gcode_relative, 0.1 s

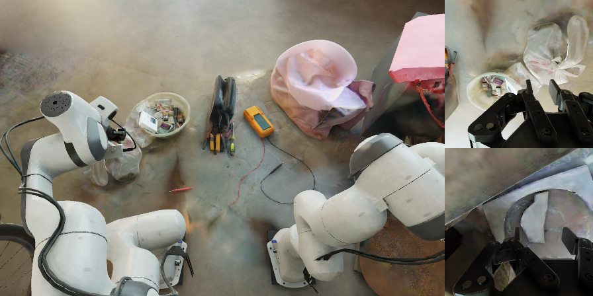R 199 -610 70, 0 -1 -100, -38 92 -1, 63. L 315 406 335, 26 3 -97, -15 99 0, 31. Camera -120 32 1117, 46 -1 -89, -1 -100 1

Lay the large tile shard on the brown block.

T1 G91 G1 X-0.1 Y0.0 Z-0.4 A0.0 B0.0 C0.0 S63.9
T2 G91 G1 X0.0 Y0.0 Z0.0 A0.0 B0.0 C0.0 S30.5
